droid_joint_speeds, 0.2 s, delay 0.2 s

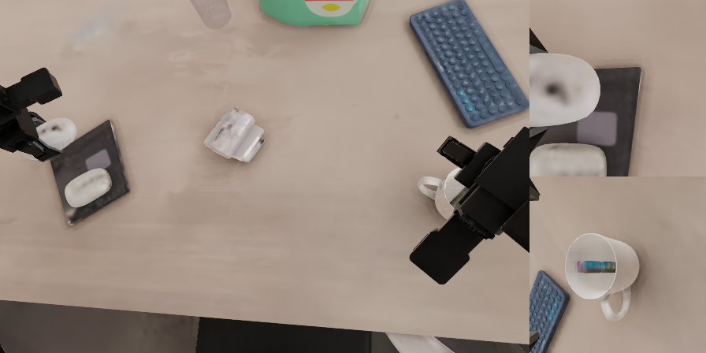R joints 83 -81 -61 -137 45 -2 69, 317 -392 170, 31 -25 -92, 62 79 0, 107. L joints -41 71 -56 -116 0 75 -59, 390 416 107, 8 11 -99, -83 -54 -12, 60. Camera 156 -196 717, 26 22 -94, 9 -98 -20

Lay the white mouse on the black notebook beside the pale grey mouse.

[0.00, 0.00, 0.00, 0.00, 0.00, 0.00, 0.00, 0.00, 0.08, -0.05, 0.05, 0.17, 0.09, -0.17, 0.04, 0.82]
